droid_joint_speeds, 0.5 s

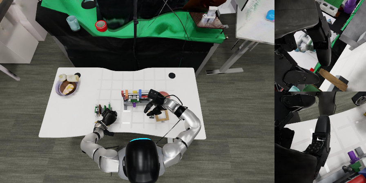R joints -67 -61 66 -2 71 57 17, 253 -63 202, -59 76 -27, 67 28 -69, 23, tips -8 72 127, 1 104 125, -44 50 62. L joints -35 50 -96 29 53 38 57, 328 199 51, 74 23 -63, -29 96 1, 20, tips -14 -74 125, -13 -103 124, -52 -47 58. Camera 1 3 1077, 42 -2 -91, -8 -100 -2

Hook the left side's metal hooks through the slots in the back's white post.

[0.00, 0.00, 0.00, 0.00, 0.00, 0.00, 0.00, 0.73, 0.000, 0.000, 0.000, 0.000, 0.000, 0.000, 0.000, 0.000, 0.000, 0.01, -0.06, 0.02, 0.10, -0.02, -0.02, 0.03, 1.00, 0.002, -0.016, -0.005, 0.004, 0.013, -0.004, 0.000, 0.000, 0.000]
